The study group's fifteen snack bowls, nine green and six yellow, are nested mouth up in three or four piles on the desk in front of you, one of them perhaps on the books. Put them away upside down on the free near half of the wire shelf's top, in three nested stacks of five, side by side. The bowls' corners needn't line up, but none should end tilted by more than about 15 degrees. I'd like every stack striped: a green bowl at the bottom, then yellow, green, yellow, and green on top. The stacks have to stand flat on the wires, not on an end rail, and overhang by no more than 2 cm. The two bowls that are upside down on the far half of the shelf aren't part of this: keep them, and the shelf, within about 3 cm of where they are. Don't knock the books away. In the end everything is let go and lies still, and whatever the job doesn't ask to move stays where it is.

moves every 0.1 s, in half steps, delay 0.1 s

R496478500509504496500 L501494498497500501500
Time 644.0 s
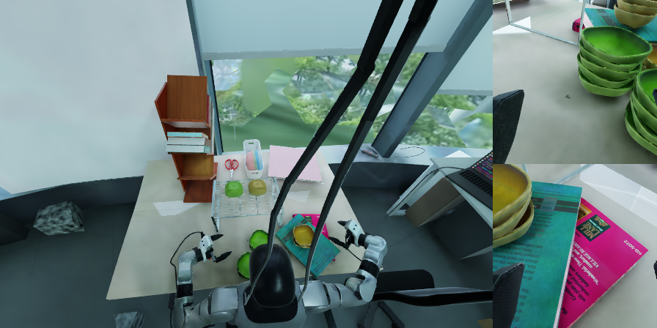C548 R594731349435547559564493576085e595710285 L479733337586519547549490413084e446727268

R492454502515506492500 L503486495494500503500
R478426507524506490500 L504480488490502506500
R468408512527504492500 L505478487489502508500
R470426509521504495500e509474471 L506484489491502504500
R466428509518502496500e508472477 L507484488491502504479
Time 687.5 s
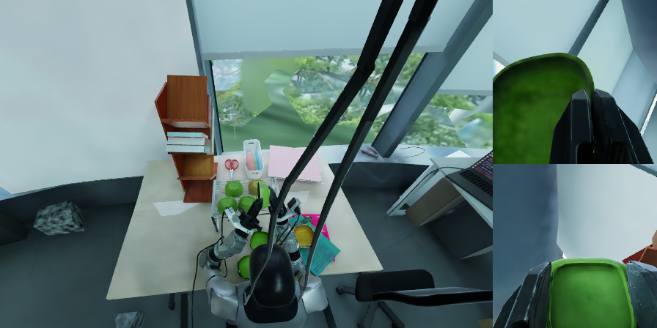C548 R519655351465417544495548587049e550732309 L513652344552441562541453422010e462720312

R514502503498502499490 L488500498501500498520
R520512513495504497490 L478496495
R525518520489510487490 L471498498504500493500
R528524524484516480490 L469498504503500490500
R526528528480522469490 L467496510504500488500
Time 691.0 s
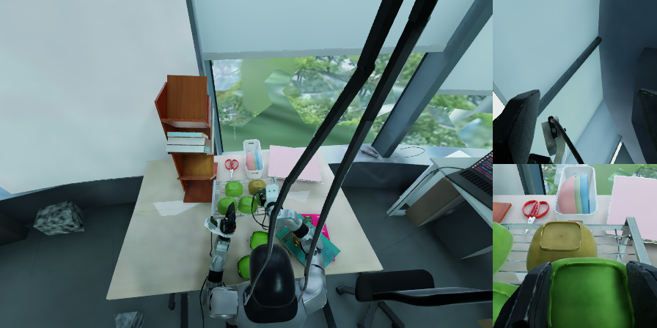C548 R520705384487535593599499514049e562708324 L486678352531422555514447417063e466740285

R517498507499508502490 L500492491
R519496508500508500490 L500492491
R519496508500508500490 L502492492
R519496508500508500490 L501494494
R515496506501508503490 L502496496
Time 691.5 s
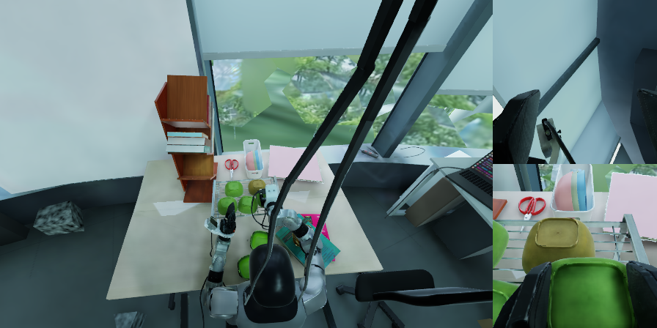C548 R521705385489535593599498513049e562708325 L486678351530421554514448416063e466740285

R512496504
R506498501
hold
hold
hold
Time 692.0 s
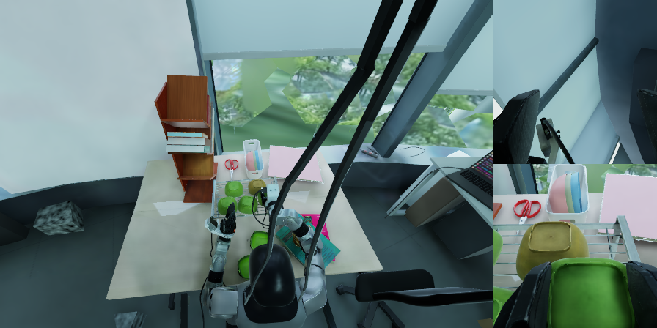C548 R522704385490535593599499510049e562708324 L486678351530421554514448416063e466740285

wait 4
R499514497
R498530495
R500534496
R496528498
R497522501
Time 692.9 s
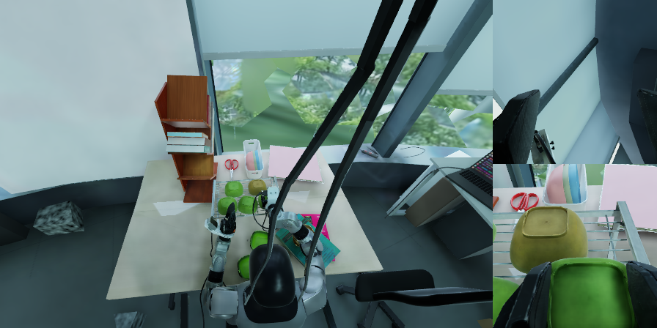C548 R522710384491536593600500510049e562712323 L486677351530421553514448416063e466740285

R497522501
R497518501
R497514501
R497506501501498498522
R498502499501498498522
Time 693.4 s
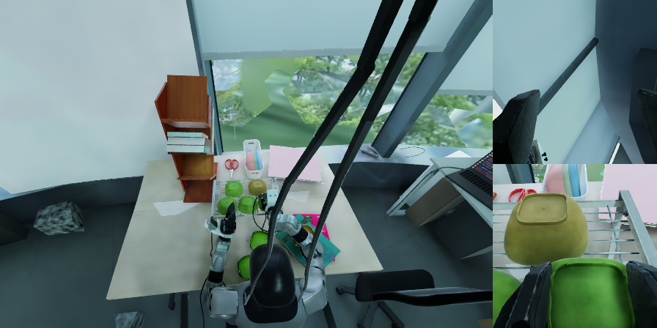C548 R522714385491536593600500510050e563714322 L486677351530421553514448416063e466740285

R498500499501498498519
hold
hold
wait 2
R500482500
R500460500
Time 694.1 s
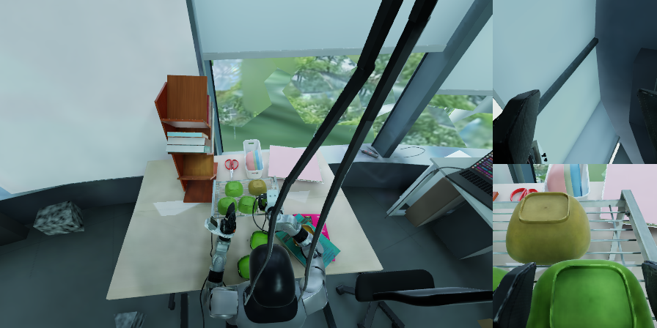C548 R522713384490535593599499511069e563713322 L486677351530421553514448416063e465740285

R504454500 L503498499502500505500
R509462500 L507496499501502510500
R521472500 L518502496506504523500
R526472498501500503500 L526506494509506534500
R537474495504498505500 L538516493511506542500
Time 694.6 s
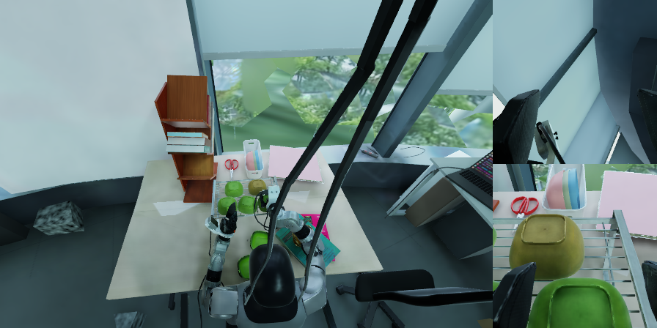C548 R525705385491535593599498510069e565709323 L490677350541423550517453414063e463738286

R538474493508494507500 L542520493512506545500e475484509
R548478492508494507500 L549528493511506547500
R551478489507494508500 L557532492511506547500
R558478486507492508500 L562538490511504547500
R559478484507492508500 L570542488511506547500
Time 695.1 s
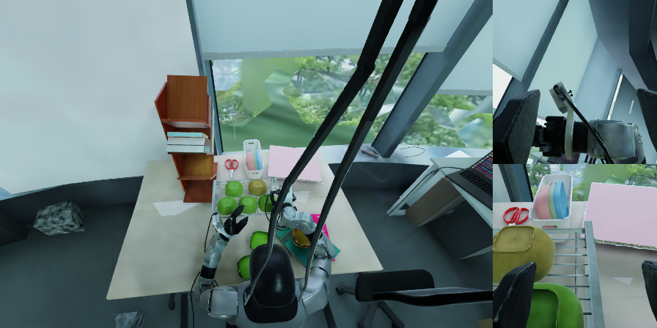C548 R537701383488529595599501512069e574709318 L502682347567438540526469409063e457735288

R564478482508494507500 L571544486511506547500
R563478480508494507500 L575544483513506548500
R544482485506496506500e525508475 L549532490508504532500
R543482484505496507500e521508473 L550534491508504532500
R552486483503496506500 L556536489509504534500
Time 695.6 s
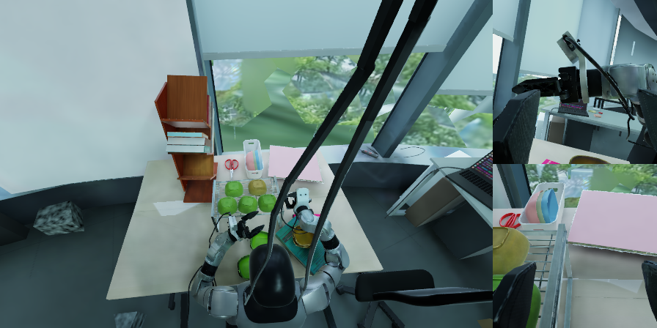C548 R548699379482525595598504518069e584709310 L516690344584457533529485405063e456733292

R555488486 L549532490506502531500
R550484484505498503500 L550536491506502531500
R556486480 L558538490508504536500
R554488484 L547532493508504532500
R552482483504498502500 L548538492507504533500
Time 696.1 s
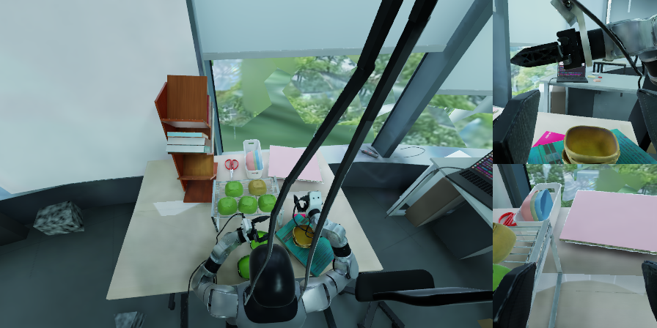C548 R560698375481524595598504518069e590709302 L529698340594478526526499403063e456730297

R559486479 L554542493508502536500
R554490484 L544532494507502529500
R553486481 L547536493506502531500
R558488477503500499500 L551540493508502536500
R570490472 L560546489512504545500
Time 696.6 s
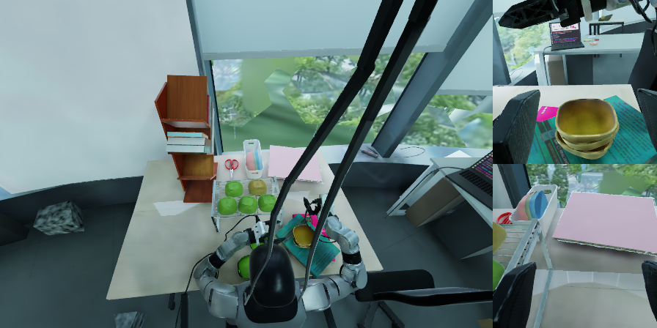C548 R570697371479524595598504521069e594708295 L541705338598500521521512403063e459726304

R564486473501502498500 L554548493509504546500
R544486481 L535536498505500532500
R538488484 L526532503504500530500
R534494484499502497500 L523528508504498530500
R538496484 L523524508507500529500
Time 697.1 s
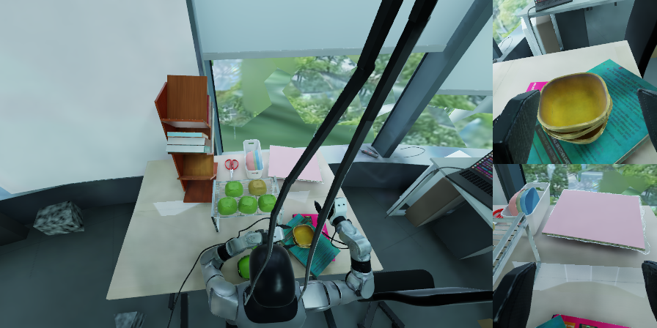C548 R579696366479524595598503521069e596707289 L550713335595525518512524404063e464720313

R525496491 L511518508502498517500
R523496492498502499500 L509516509502498517500
R520498493 L509512509503498520500
R521500491496502498500 L510510510507498522500
R520498493 L509510509503498520500
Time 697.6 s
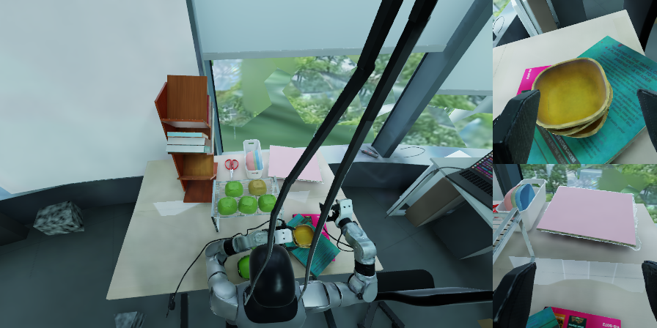C548 R583695364479526594598501521069e596706287 L554717334590539518506531405063e469714318

R517498493 L506506510501498514500
R516498495496504498500 L503508511503498520500
R514500494 L504510509505500528500
R514502494 L501510510505498528500
R511502497 L500506509500498516500
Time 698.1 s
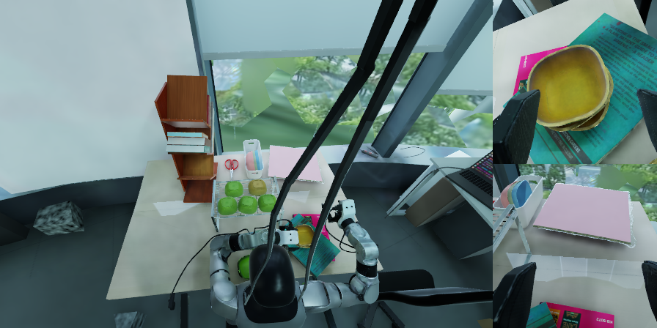C548 R585695363480527594598500521069e597705286 L556720334582554518497536407063e474709322

R510500499 L497500510500496504500
R507500499 L498494512
R507500499 L498490512
R507500499 L499490511
R505500498 L499490511
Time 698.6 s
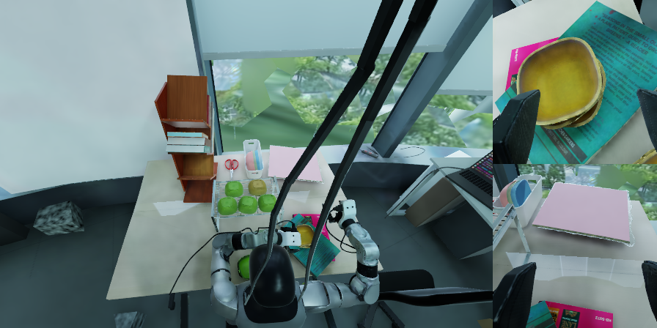C548 R585695363480527594598500520069e597705285 L555722333580557517496534406063e476707322

L499490511
L500492509
L501496507
hold
hold
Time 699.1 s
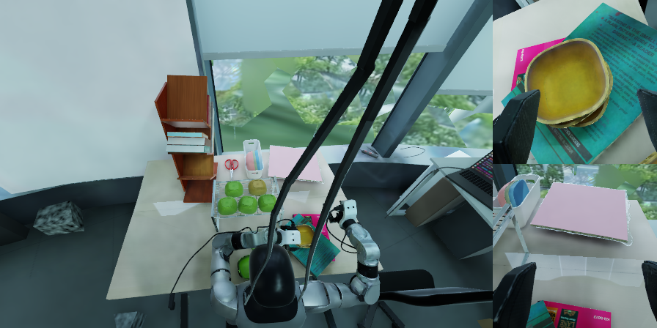C548 R586695363481527594598500520069e597704285 L555720335581556519498535406063e476707322

hold
hold
L516516495498500499467
L530530491501500498467
L526530494500500500479
L523530494
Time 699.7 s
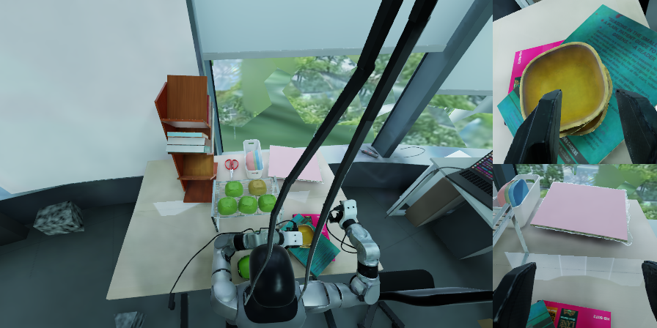C548 R586695363481527594598500520069e597704285 L559723333581555518497535406031e478708322

L520528497
L522528493501500498500
L519524494
L515522497
L514520496
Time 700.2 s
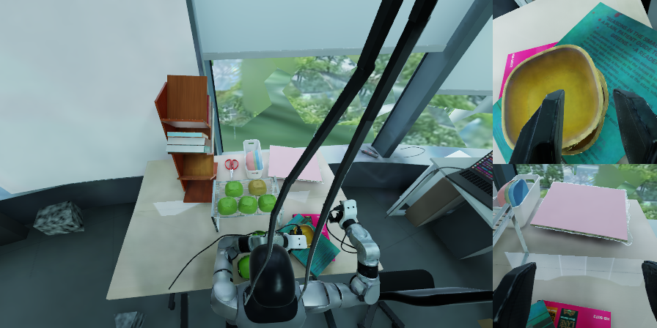C548 R586695363481527594598500520069e597704285 L563728333581555520498536407031e481711321

L511518497
L506514497
L506514497
L508516498
L508514498
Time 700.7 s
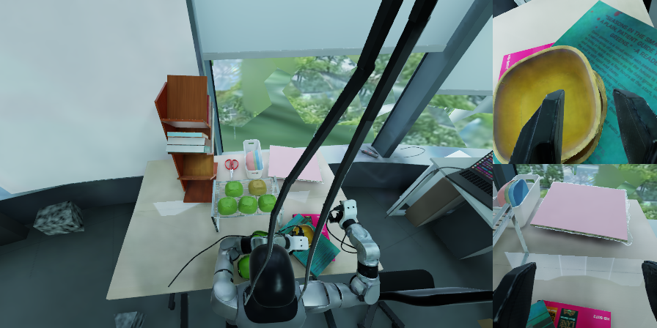C548 R586695363481527594598500520069e597704285 L565730334581555520498536407031e482712321

L504510497
L502506496
L500504496
L499504497
L500504496
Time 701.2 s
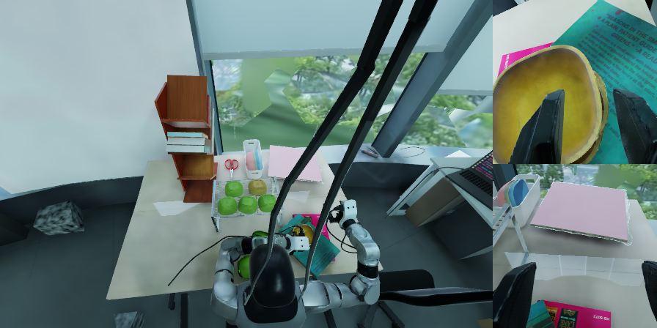C548 R586695363481527594598500520069e597704285 L565731334581555520499536407031e483713321

L500504496
L500502496
hold
hold
hold
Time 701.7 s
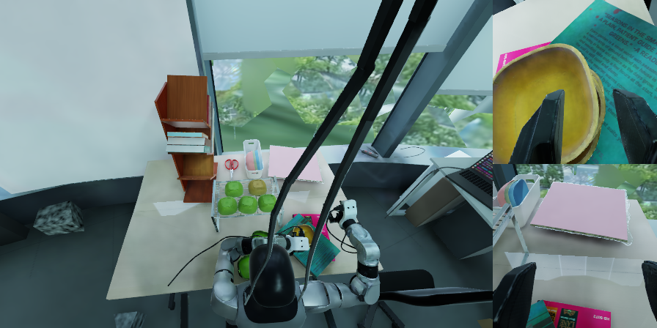C548 R586695363481527594598500520069e597704285 L565731333581555520498536407031e483713321

hold
L501502498
L502502496
L502502496
L502504496
L500504496
L500504496
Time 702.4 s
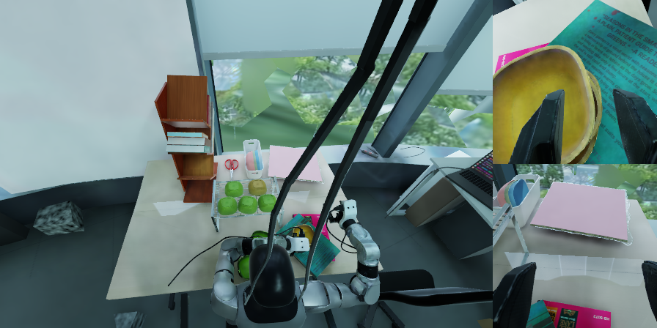C548 R586695363481527594598500520069e597704285 L566732332581555519498536407031e483713320

hold
hold
L500500500500500500470
L500500500500500500470
L500500500500500500484
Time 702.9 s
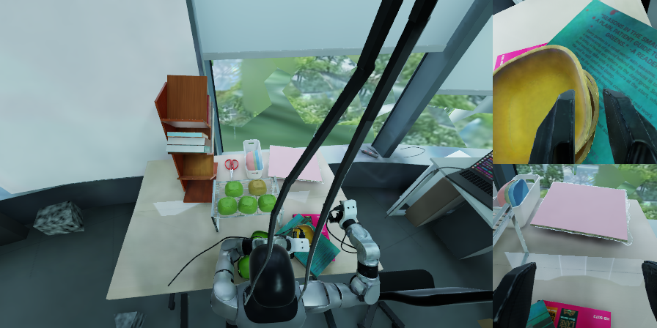C548 R586695363481527594598500520069e597704285 L566732332581555520499536407002e483713320

hold
hold
hold
L500470500
L500440500
R494496503 L497432501499500493499
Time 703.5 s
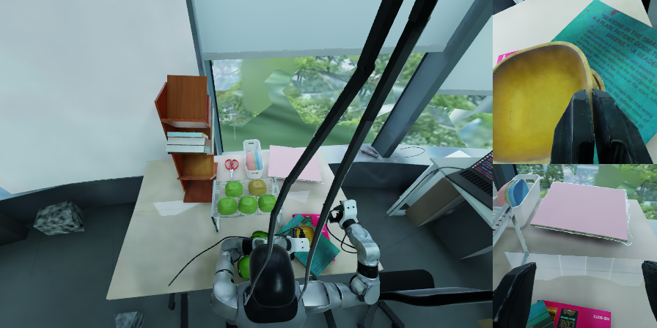C548 R586695363481527594598500520069e597704286 L566728333581555520498537407002e483713321

R486492509 L493446501498498487499
R468482517501496503500 L483454502498498478499
R455478524501494510500 L474454511499496472499
R441472530506488519500 L467452510496496469499
R433470532510484528500 L465446506497498467499
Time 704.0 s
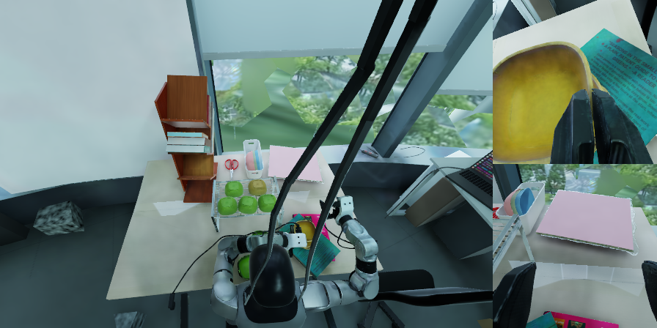C548 R579690366478524595597503522069e596703290 L562719333588543520505534406002e479713320

R451480524508488523500 L476458503499500477499
R449482523506488523500 L473460504501500478499
R441472525508486527500 L469460504500500475499
R442470523509486525500 L468462505499498477499
R440474522508486527500 L465458506499498477499
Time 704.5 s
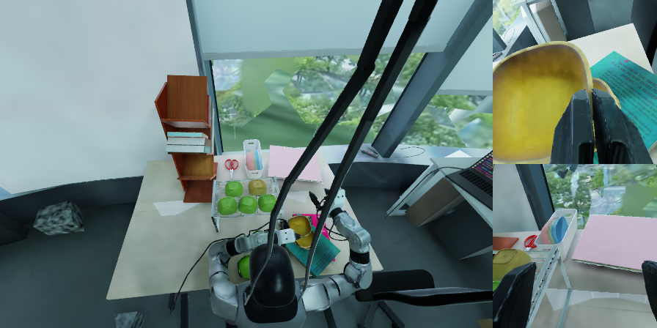C548 R567683372465511593593518533069e593704297 L554711335593528522513531406002e470717317

R435470524510486528500 L460456506497500476499
R436470522509484525500e469522549 L460460506499498477499
R435472520509484525500e464524551 L460456503500500475499
R433472519509486525500 L454454505498500474499
R444478515509490521500 L460460506498498478499
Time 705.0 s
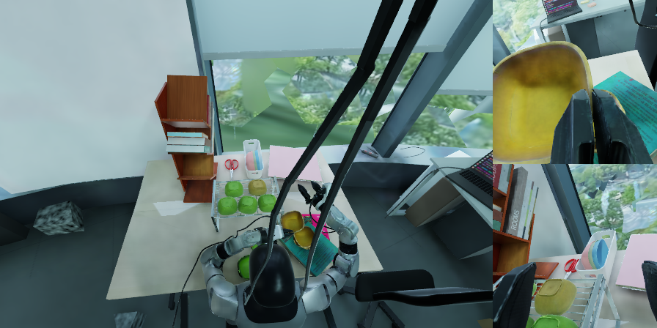C548 R554676376454496589583534544069e587708306 L545703337596513523519526405002e463720312

R437470512512488525500 L457454504499498477499
R429466509514484528500 L450450505498498474499
R441470504511486522500 L459462505498498478499
R444474499513486523500 L460456503497498476499e489514478
R435470494514484528500e445530527 L452452504496498473499
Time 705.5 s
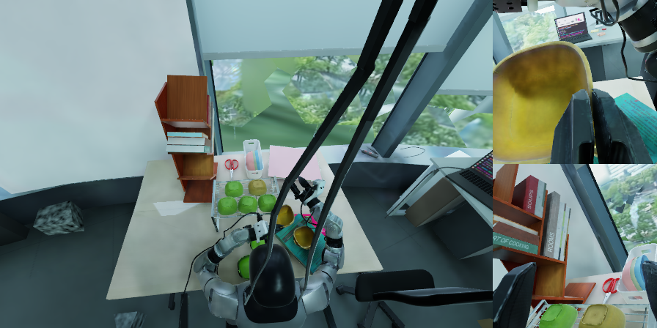C548 R543671378449481584572545553069e578713313 L536695338597498525525521405002e457723306

R423468486520480535500e434542526 L442444507495496468499
R427468479521480536500 L443442505497498467499
R440472468521482536500 L445442505496496466499
R440482463520480535500 L447444506495496468499
R448486454520480535500 L450446505492494468499
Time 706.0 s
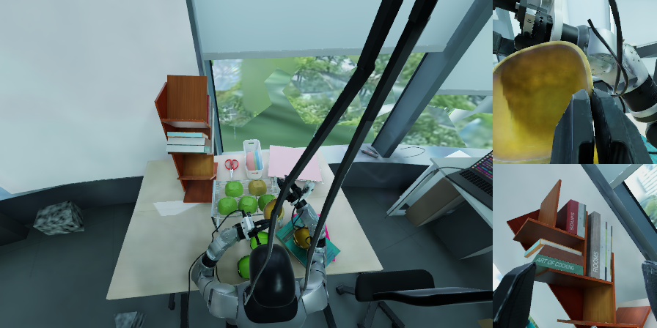C548 R530667375448457574548557567069e566723314 L524684340593476529532511406002e455726302

R453488448520480538500 L454446505492494468499
R461494438520480538500 L460448503492494468499
R465494434522480539500 L466448500493496467499
R473496428523478537500 L470452500493496467499
R476496426523478537500 L473454499492496468499
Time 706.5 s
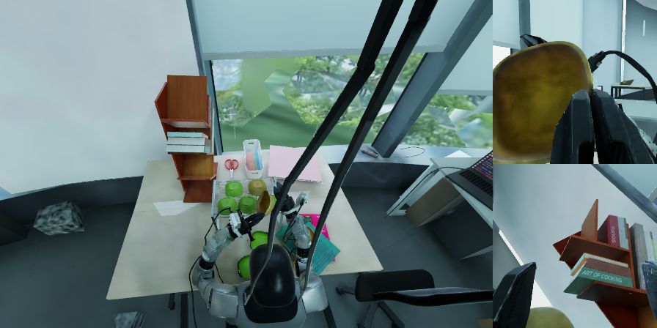C548 R526669365457435563522560577069e556733307 L515672341583456536539498408002e456728300

R480498423523478537500 L480456499492494468499
R482496424523480537500 L486458497493494471499
R483492443516484525500 L493472496495498479499
R485488449514486517500 L497476496496498482499
R486490449514488512500 L499478497494498481499
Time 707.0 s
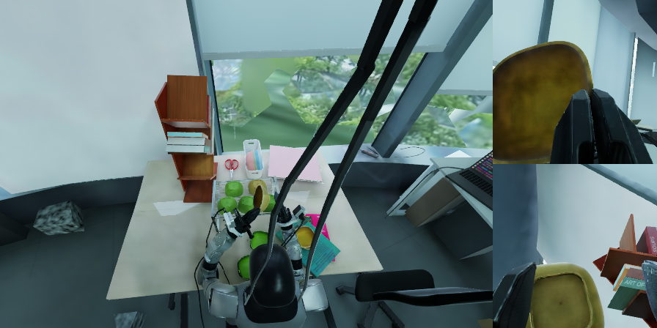C548 R527671355469421553503555584069e548739297 L511664341571443542542486410002e461730302

R489492453511488513500 L502478496496498482499
R487488457509490509500 L506480497493498483499
R487484461509492505500 L508482498495498484499
R486484463507492504500 L509482496496498482499
R486486472505492503500 L510490499497500489499
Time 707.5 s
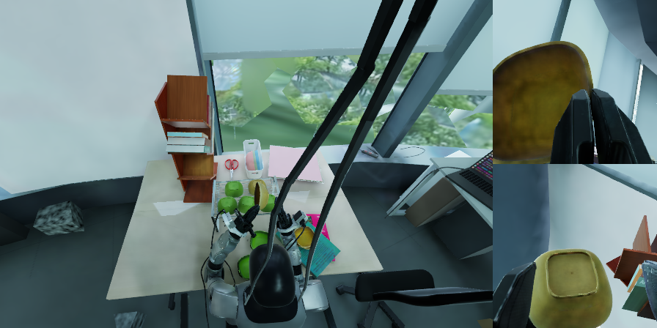C548 R527671349472418549499552585069e547740293 L510659341560434546542476412002e467732303

R485478478504492502500 L513486498496498486499
R483472482504492502500 L516482500495496484499
R483474482505492503500 L515486497498498487499
R484482483505494503500 L513496498
R485486485505494503500 L510504499
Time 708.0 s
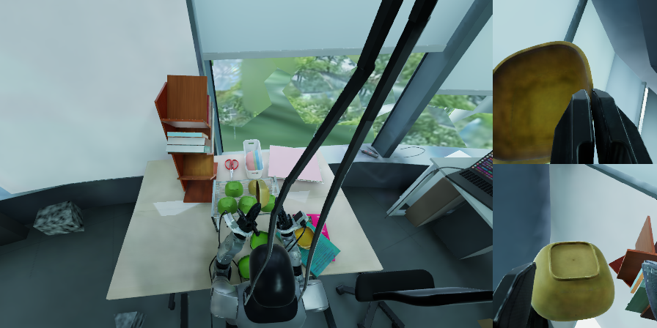C548 R527669348472418550499552585069e547740293 L511655341551430549542470414002e472732305

R485486485505492503500 L510504499
R485486485504492502500 L511504497
R485488485504492502500 L511504497
R487490486504494500500 L507502499
R491494491 L504502500
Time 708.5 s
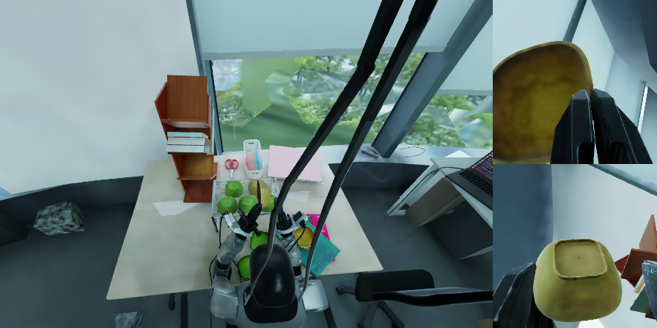C548 R526668346471417548497551586069e547740294 L512656341552430549542471414002e472732305

R496496495
hold
hold
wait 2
R491482509504498500500
R483464516512494499500
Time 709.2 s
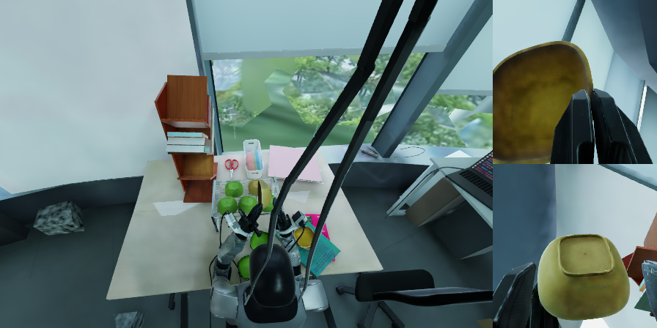C548 R525666346470416545495549587069e546739296 L512656341552430549541471414002e472732305

R478458524512494499500
R482464529510494499500
R485470528507494499500
R488472526507496499500
R491478520504496500500
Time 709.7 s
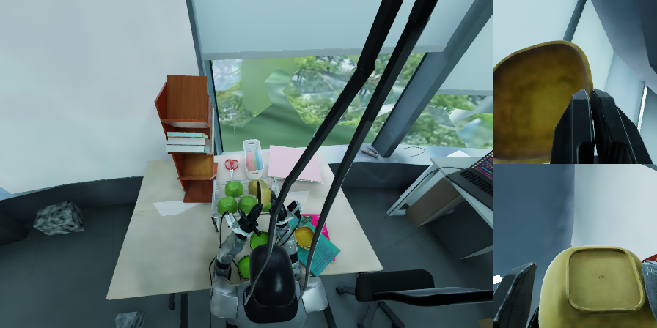C548 R519657349467412534491539591069e545734306 L512656341552430549541471414002e472732305

R493482517504496500500
R496490512502498501460
R499496506501498503460
R500496500502498501460
R499496497502498501460
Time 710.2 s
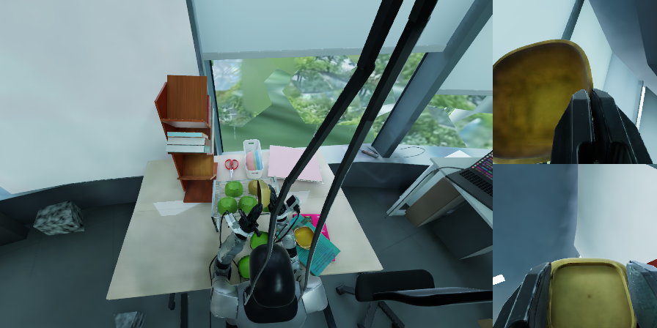C548 R519655352468412534491538592049e544731309 L512655340552430548541471413002e472732305

R499496497502498501460
R499496497502498501460
R499496497
R499496497
R499496497
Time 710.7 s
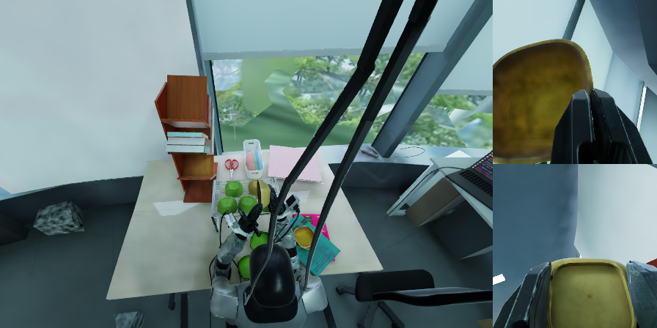C548 R519655352468412534490538592049e544731309 L512655340552429548541471414002e472732305

R502498496
R501498498
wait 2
R504498497 L497502501498500499529
R505498498 L496502500498500499529
R512502504 L487504495501500498520
R517510516495504497490 L478502490
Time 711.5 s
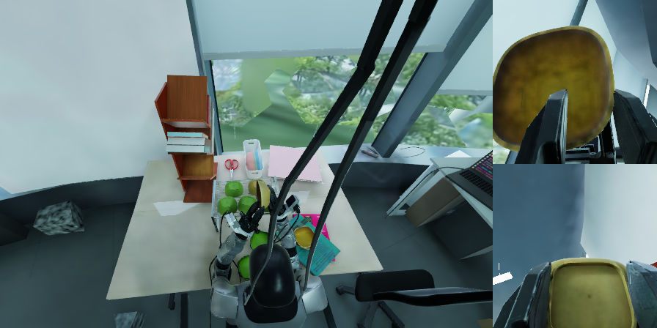C548 R519653350467411530488536593049e545731310 L512657341553431550542469415029e472733304

R523514521489510487490 L472504489503502495500
R524518527484514483490 L468504492502502492500
R521522532478520473490 L468506492501502489500
R516528538475522466490 L472504489504504488500
R517530541474526463490 L470504493504504488534
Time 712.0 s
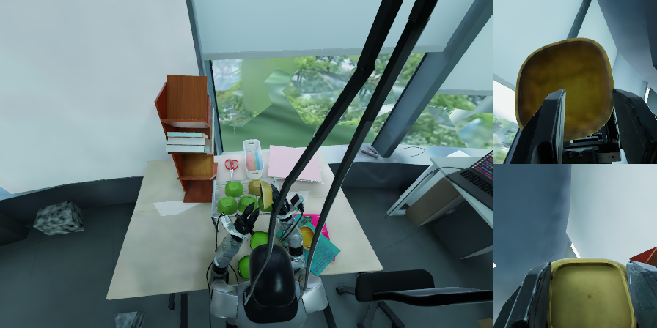C548 R521655353456419539501542591049e552730311 L507661342551431551540466415030e470736299

R516534543474526463490 L469506495504504488534
R516536547474526463490 L469510499502504488521
R516538547474526463490 L470510502502504488500
R513540548476526464490 L470508502504504488500
R515542549476528464490 L470510504504504488500
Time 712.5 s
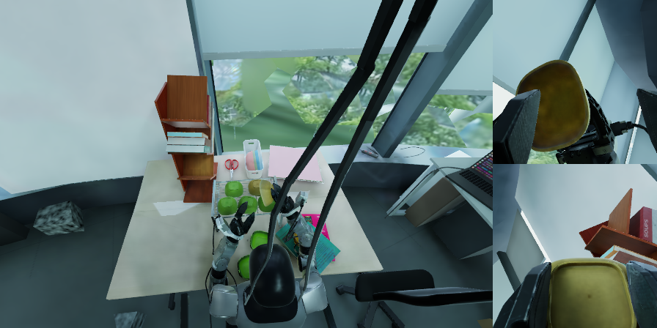C548 R522661360443441557529551581049e562727313 L502665343548428551536463414063e469738294

R514544551476528464490 L470512504502502488500
R515548551476530464490 L469512506502502488500
R514552553476530464490 L470512504502502488500e492504482
R513554552476530464490 L470512504504504488500
R514554553476530464490 L472512505504504488500
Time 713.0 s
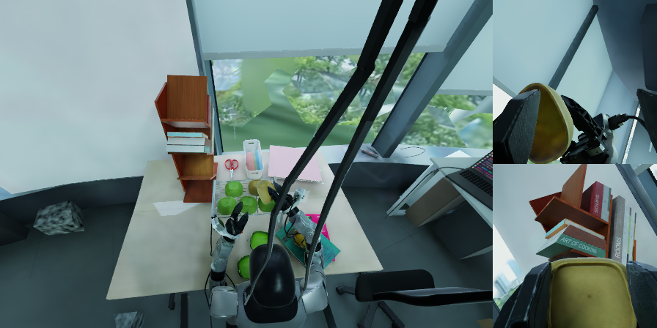C548 R521670368440466573555548568049e567722315 L496669345544426551531459414063e469740290

R515556551476532464490 L474512506502504488500
R518558551477534463490 L474512506502502488500
R517560548477534463490 L474510506502502488500
R521560545479534464490 L475508505504502488500
R522560544479534464490 L475508505504504488500
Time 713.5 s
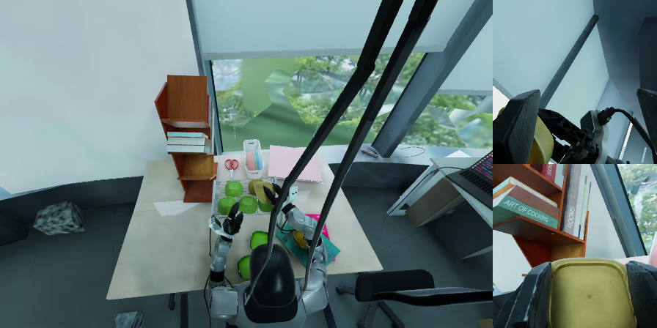C548 R519681375447493585577538551049e568716319 L492674348540424551526456414063e469741287

R525558543479536464490 L477508506502502488500
R524556540479538464490 L478508504502502488500
R526558537479538464490 L478504502502502488500
R526556532480536465490 L481502501504502488500
R527540526486528476490 L486498497505502491500
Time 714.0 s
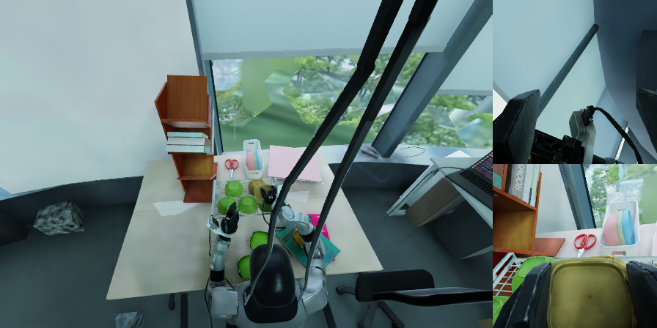C548 R518691380463516592592522533049e565712322 L489677350536422552521453414063e470741287

R525532520486526479490 L488496496504500493500
R526528519488526480490 L489496494504500493500
R525528518488524480490 L489496494504500493500
R524522515491520486490 L491494495504500493500
R523518512494518490490 L492492493506500494500
